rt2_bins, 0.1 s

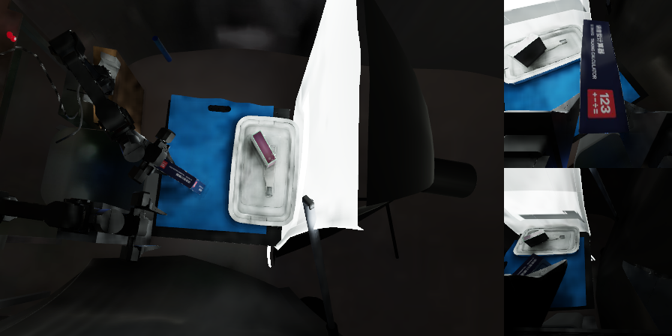R 346 -259 278, 77 -3 -64, -3 -100 0, 86. L 315 -57 156, 59 -31 -75, -44 -90 2, 35. Camera 609 -286 1408, -2 20 -98, 99 11 0

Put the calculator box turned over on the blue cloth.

0 128 128 128 128 128 128 0 128 128 128 124 130 128 255
